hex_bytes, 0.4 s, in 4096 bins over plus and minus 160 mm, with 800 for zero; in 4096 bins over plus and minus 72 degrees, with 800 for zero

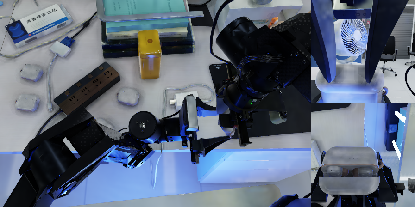R 152 506 215, -13 99 -2, 1 -2 -100, 24. L 176 553 217, 97 -25 2, 1 -1 -100, 59. Camera 688, 2 90 44, 100 -3 0

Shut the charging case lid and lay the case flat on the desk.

8A98007E47FD802801BE77F78057FF7FA7FE7FFC7F
